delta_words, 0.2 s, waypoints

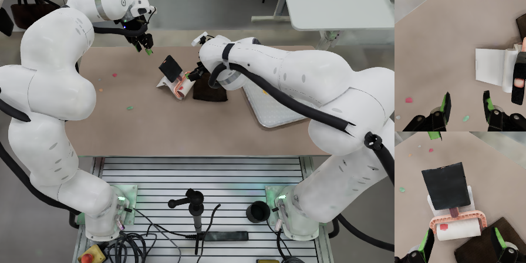R -27 838 669, -65 70 31, 55 15 82, 87. L -234 810 754, 17 98 -10, 85 -20 -49, 52. Camera 971, -1 91 42, 100 1 0

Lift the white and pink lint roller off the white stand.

R left 39 up 1 away 8 tipaway 5 ccw 2 tipleft 3 L right 0 tipaway 0 close 1
